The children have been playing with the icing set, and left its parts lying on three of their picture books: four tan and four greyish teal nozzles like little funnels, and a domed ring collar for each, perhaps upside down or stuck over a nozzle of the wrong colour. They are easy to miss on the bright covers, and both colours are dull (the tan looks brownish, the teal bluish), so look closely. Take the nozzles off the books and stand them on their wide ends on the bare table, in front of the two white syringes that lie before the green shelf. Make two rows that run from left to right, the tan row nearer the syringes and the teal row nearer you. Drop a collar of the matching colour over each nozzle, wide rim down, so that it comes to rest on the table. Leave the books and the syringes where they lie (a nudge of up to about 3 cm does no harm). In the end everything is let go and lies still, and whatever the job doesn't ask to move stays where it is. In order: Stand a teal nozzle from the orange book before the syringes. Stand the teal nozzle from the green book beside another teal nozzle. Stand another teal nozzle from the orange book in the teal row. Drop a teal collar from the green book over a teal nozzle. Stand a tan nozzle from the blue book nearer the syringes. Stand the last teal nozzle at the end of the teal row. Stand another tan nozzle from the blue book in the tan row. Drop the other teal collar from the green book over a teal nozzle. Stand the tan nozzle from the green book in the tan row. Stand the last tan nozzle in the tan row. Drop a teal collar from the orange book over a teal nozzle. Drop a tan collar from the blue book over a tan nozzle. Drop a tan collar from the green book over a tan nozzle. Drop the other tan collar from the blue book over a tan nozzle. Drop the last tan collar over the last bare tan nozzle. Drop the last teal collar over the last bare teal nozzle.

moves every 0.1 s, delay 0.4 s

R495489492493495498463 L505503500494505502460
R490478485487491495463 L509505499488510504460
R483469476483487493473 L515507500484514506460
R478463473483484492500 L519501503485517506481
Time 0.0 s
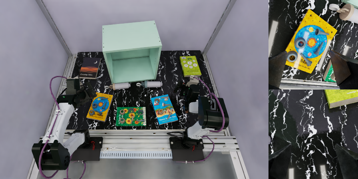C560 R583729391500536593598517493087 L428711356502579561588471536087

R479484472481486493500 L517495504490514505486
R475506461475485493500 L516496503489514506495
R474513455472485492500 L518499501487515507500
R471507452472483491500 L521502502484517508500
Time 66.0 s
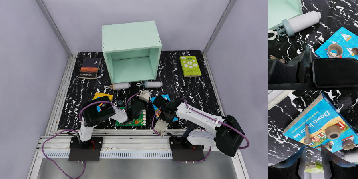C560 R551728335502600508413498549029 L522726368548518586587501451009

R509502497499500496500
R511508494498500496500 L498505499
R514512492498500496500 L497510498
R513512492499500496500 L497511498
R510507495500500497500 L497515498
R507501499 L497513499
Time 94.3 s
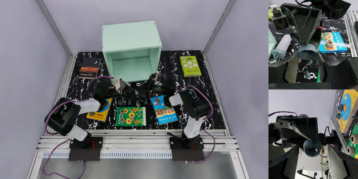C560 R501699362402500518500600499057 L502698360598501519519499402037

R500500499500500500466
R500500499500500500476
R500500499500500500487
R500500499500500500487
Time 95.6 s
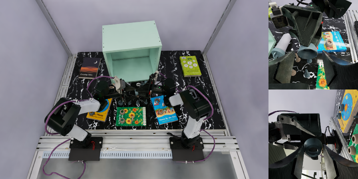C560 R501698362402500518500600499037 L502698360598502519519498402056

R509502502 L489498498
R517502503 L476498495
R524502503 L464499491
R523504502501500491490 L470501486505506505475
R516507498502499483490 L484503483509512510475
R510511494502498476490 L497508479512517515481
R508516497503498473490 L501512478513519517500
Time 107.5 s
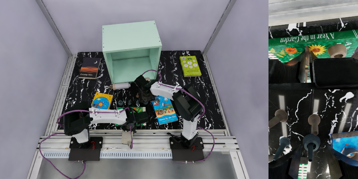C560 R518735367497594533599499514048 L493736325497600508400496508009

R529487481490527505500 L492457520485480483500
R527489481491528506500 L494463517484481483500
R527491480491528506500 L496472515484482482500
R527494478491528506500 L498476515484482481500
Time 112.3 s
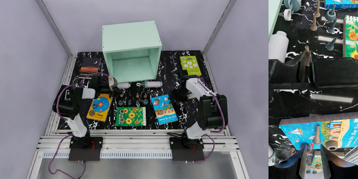C560 R559728359491600501512502401027 L478728376594530518521496402009

R499501493 L500491503504502497500
R499501493 L500491503504502497500
R499501494 L500491503504502497500
R499501494 L500491503504502497500
R500500495 L499491503504501497500
R500500496 L500492503504501498500
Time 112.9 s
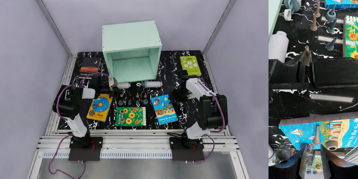C560 R559729359491600501512502401027 L478728376594530518521496402009

R500500496 L500494503503501498500
R500500496 L501495501
R500500496 L500496501
R500500496 L500496502
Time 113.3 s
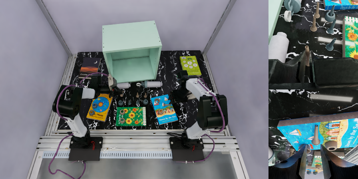C560 R559729358491600500511501401027 L478727376594528518520497402009

R500499497 L500497502
R500499497 L500497502
R500499498 L500497502
R499499498 L500497502
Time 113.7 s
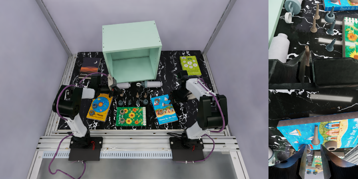C560 R559729358491600500511501401027 L478726376595527517519497402009

R499499499 L500497502
L500497502
R500510498 L498507502
R502521497 L496518502
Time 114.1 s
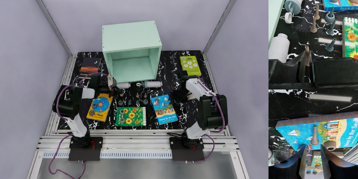C560 R559729358491600499511500401027 L478726376595527517519497402009

R501526498 L496521501
R500525505 L497520499
R499518511504499501500 L499512498
R499513512505499501500 L500506499
R500513510504499501500 L500505498
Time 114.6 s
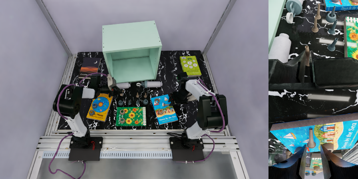C560 R559733354491599495511496401027 L477729377595527518519497402009

R499512508503499500500 L500505497
R500505508503499500479 L500505496500500501522
R500504507503499500479 L500505496500500501522
R500504507503499500486 L500505496499500501518
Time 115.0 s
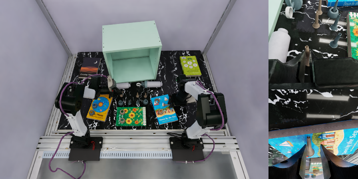C560 R559738355490599496511497401027 L477731378595526518519498402009

R500504508503499500500 L500504497
R500504508503499500500 L500504497
R500504508503500500500 L500504497
R500504508503499500491 L500504497
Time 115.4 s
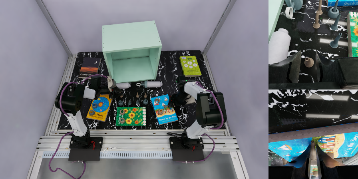C560 R559738354490599495511496401009 L477731378595526518519499402030

R500498508503499500491 L500494497
R500492508503499500491 L500484497
R500478508503499500491 L500467497
R500464510504499500491 L500450499
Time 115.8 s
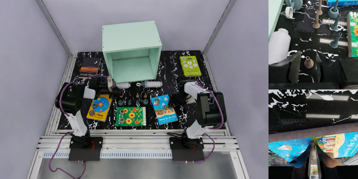C560 R559738354490599495511496401009 L477731378595526518519499402030

R494453512509494496491 L491452495501500508524
R487448514514489492491 L481464489500501515524
R481452512515486489491 L469484478497501521518
R478458512514486487491 L460500468493500523500
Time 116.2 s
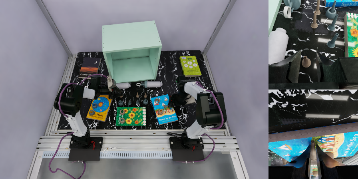C560 R559736354490599494511496401009 L476727376595527517519496402030

R483466513513490488491 L459508465492500523500
R485470515513491487491 L459507463493501523500
R485470516515491487491 L459502464495502523500
R485470517515491488491 L461499467497503521500
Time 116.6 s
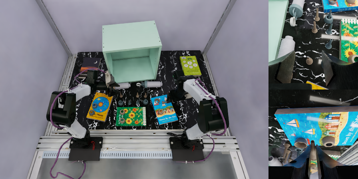C560 R552724357495600506524506403009 L471716374591537518518502402054

R483475519516491489491 L459497466497503521500
R484480519517491489491 L458497465497503522500
R484484520516492489491 L460497467497503521500
R481486522517491489491 L460496466497503521500
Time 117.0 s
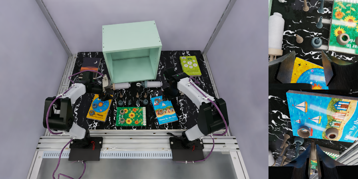C560 R545718359504599514537512408009 L460719364583554515518499402054

R479486526518491489491 L459496466496503522500
R479488527518491490491 L460496467496503521500
R476488529519490490491 L458496465496503521500
R475487530520490491491 L457496464496503522500
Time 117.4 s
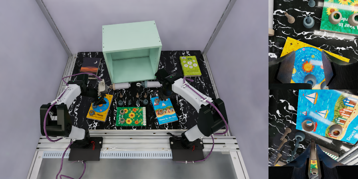C560 R540716359512596525550515415009 L448719355571569512517500401054

R475485530520490491491 L459497464495503521500
R471485531521488490491 L463500465494504523500
R467484533523486489491 L467504466492504525500
R463484534524484487491 L475514475492503520500
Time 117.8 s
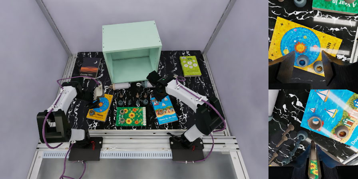C560 R534717361518592534559518421009 L439719349560580511516502401054

R460483534525483487491 L482523484493502515500
R460481535526483487491 L490526489493501509500
R460480535526483487491 L494523495495501506500
R459478534527483487491 L495515498497501504500
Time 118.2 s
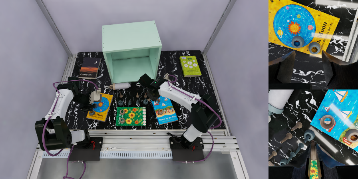C560 R526717364521585548571520433009 L429719344543589510514504401054

R458477534527482487491 L496508498498501504500
R457476533527482488491 L497504496498501503500
R456475533527483488491 L498503493497501503500
R456476532526483488491 L498503492496501503500
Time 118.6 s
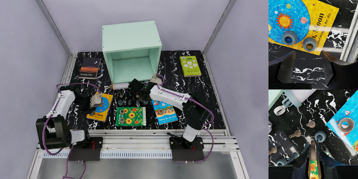C560 R516719368521574564585518451009 L428726342539592506514500401054

R456477530526484487491 L498503491496501503500
R456478529526484488491 L498503491496501503500
R456479527526484488491 L498503491496501503500
R463486524525484488491 L498503491496501503500
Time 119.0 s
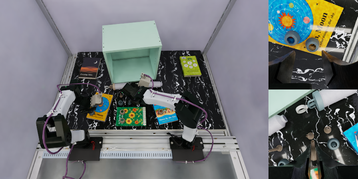C560 R505718373514560579595514472009 L427726343539592507514502401054

R470494520525484488491 L498503491496501503500
R481499515520489492491 L499503492496500502500
R486498512516495497491 L499503492496500502500
R488492511512499502491 L499502494497500501500
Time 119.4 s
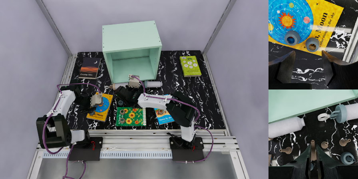C560 R493719378503543590600502496009 L427726343538592507513502401054

R490490509510501505491 L500501495
R493492506508502505491 L500501495
R496496504507502504491 L501501495
R496498504506502503491 L501501495
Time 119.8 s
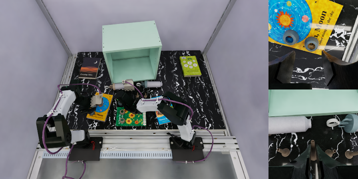C560 R490725380498535594600494505009 L427726342537593506512501401054

R497499503506502503491 L501501495
R496499503506502503491 L501501495
R497496503506502503491 L500500495
R496493503506502503491 L500500496
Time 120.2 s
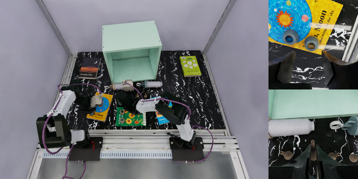C560 R489726381497533594600495505009 L427726342536593506512501401054

R496490503506502503491 L500500496
R496489503506502503491 L500500497
R497490503505502503491 L500500497
R497490502505502503491 L500500497
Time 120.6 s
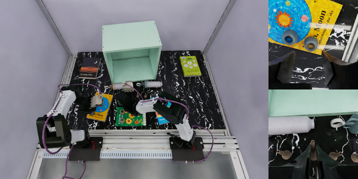C560 R490728381497533595600495505009 L427726342536593505512501401054

R497491502505502502491 L500500497
R497491502505502502491 L500500497
R497491502505502502491 L500500498
R497491502505502503491
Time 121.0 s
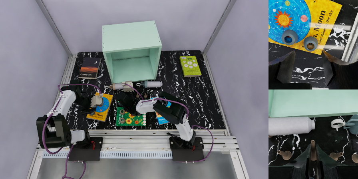C560 R489728381496532595600496505009 L427726342536593505512500401054

R497491502505502503491
R498491502504502503491
R498493502504502502491
R499493502503502502491
R498493502503502502491
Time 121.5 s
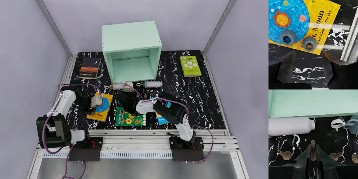C560 R489728381496531595600496505009 L427727341537593504512499401054

R498494502503502502491
R498493502503502502491
R498494502503501502491
R498494502503501502491
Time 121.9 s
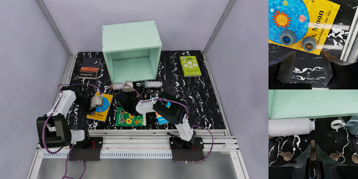C560 R489727381497530595600496504009 L427727341537593504513499401054

R498494502503501502491
R498494502503501502491
R497494502503501502491
R498494502503501502491
R498494502503501502491
R498495501
R498496501
R499496501
R499496501
R499497501
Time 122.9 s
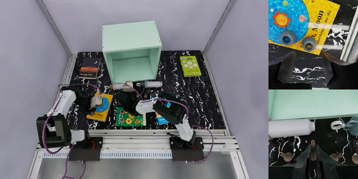C560 R489727382497529596600497504009 L427727341537593504513499401054

R497507500 L500509500
R496516500 L499518500
R496519499 L499524499
R497515499 L500527500
R497504501502501502491 L499522504
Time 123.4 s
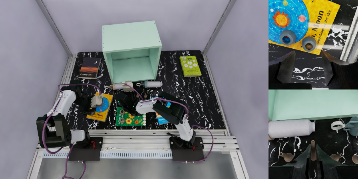C560 R489727382497529596600497504009 L427727341537593504513499401054

R497498502502501503491 L499517506503500500500
R498498502502501502491 L499512506504500500500
R498498501502501502491 L499509504503500500500
R498498501502501502521 L499507503502500500470
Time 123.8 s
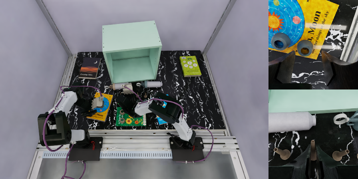C560 R488733381497529596600496504009 L427733339537593501513496401054

R498497501501501502521 L499506502502500500470
R498498501501501502520 L499505501502500500478
R498497501 L499505501502500500488
R498497501 L500504500501500500488
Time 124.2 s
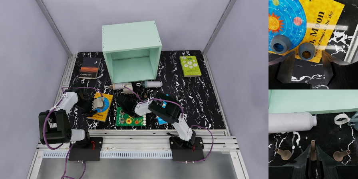C560 R488733381497529596600496504010 L427735340537593502513497401047

R498497501 L500504500501500500488
R498497501 L499504500
R498487501 L499498500
R498477501 L500492500
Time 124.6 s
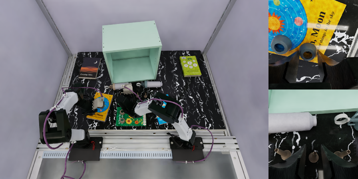C560 R488733381497529596600496504029 L427735341537593502513497401036

R498461501 L500478500
R497443501502501502500 L499465501
R505440496496500504524 L510457507503494500490
R513446490490498505524 L522458509503489500490
R516464489488498503517 L524471504500489500490
R524482483485496501500 L530480505499486500490
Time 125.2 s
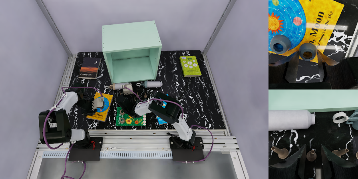C560 R490732380499531595600492504029 L427732340537593501513497401036

R532496479482496499500 L532486509499484500490
R540500475481496498500 L538487514501483500490
R544498472480496499500 L542488522504481499490
R543497471480496500500 L543491527505480499490
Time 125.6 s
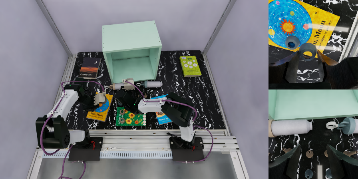C560 R492718377496537593600496506053 L433723343536593505519498402036

R543499470480496500500 L543493529505479499490
R543502468479496499500 L545494530505479499490
R544503467479496499500 L546493531506479498490
R543503466479496499500 L547492532507480498490
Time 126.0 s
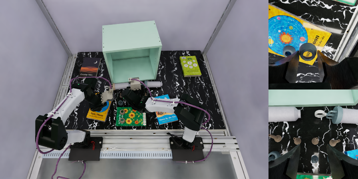C560 R504718371494552585599495510053 L445721343534594505530495405036

R544504466479496499500 L548490532508480497490
R544504465478495499500 L549489532508481497490
R543504464478495498500 L550488532508481497490
R543505463478494498500 L551487531508481497490
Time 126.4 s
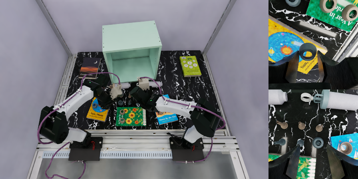C560 R516717364493566575599495513053 L458721347530595508544494410036

R543505462478493497500 L551486530507481496490
R543506461478492497500 L550485529507481496490
R539508463476492497500 L545485527507479496490
R533510465474491497500 L539486524507478497490
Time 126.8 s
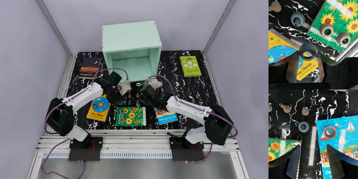C560 R529717356493578562599498515053 L471720353526596514556496417036

R522510472478492498500 L526489518506483497490
R510511481485493500500 L517498515505488498490
R500511489491494501500 L509506513504493498490
R496512495495495501500 L508510513504496498490
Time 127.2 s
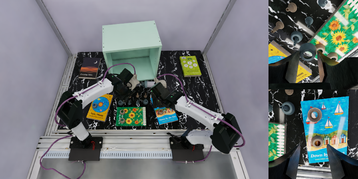C560 R541718349494588546598498518053 L484718358524595520569498427036

R497513497496497501500 L510510514505498497490
R496511500498498502500 L510509514506498497490
R495509502499498503500 L509510513506499497490
R495507503500498503500 L507511511505499498490
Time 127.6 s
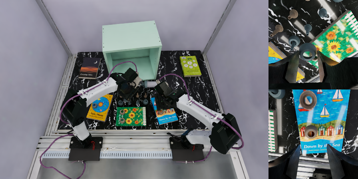C560 R544721345494593536598498522053 L487720359521595521575498434036

R495508503500498503500 L507512510505499498490
R495508503 L507512510504499498490
R496506502 L507509510505499498490
R496504501 L506506509505500498490
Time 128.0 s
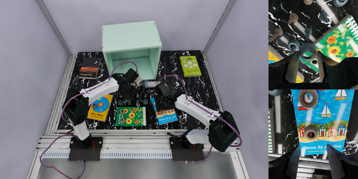C560 R543725345494594534597498523053 L488722361522595522575498434036

R497501501 L505504508505500498490
R497501500 L505503508504500498490
R497501500 L505502508504500498490
R497501500 L505502508504500498490
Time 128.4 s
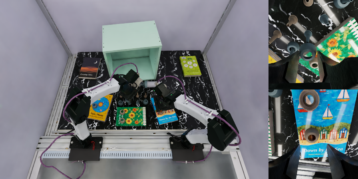C560 R543726345494594535597498523053 L489724361522595522576498435036

R498501500 L505501508505500498490
R498501499 L505501508505500498490
R498501499 L504502507504500498490
R498501499 L503502505503500499490
R498501499 L503501505503500499490
